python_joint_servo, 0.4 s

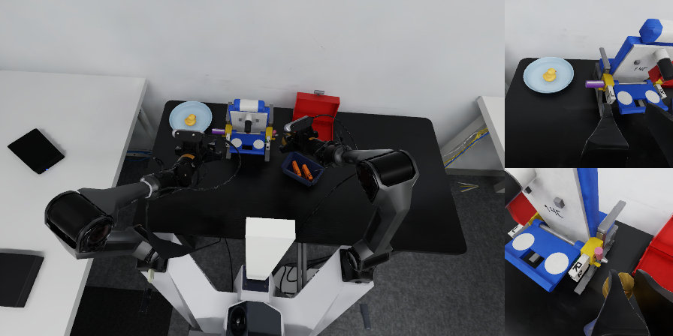R joints 21 107 -48 -23 -21 17, 413 -101 171, 70 43 -57, 52 -86 -1, 18. L joints -31 76 -25 -51 -21 28, 323 168 237, 83 -20 -53, -16 -98 12, 42. Camera -150 14 988, 46 1 -89, 5 -100 2
right.servo_j([0.375, 1.872, -0.833, -0.406, -0.367, 0.288])
right.gripper.move(0.018)
left.servo_j([-0.546, 1.329, -0.445, -0.887, -0.374, 0.489])
left.gripper.move(0.042)

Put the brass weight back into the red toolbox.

right.servo_j([0.257, 1.979, -0.888, -0.291, -0.391, 0.188])
right.gripper.move(0.005)
left.gripper.move(0.043)
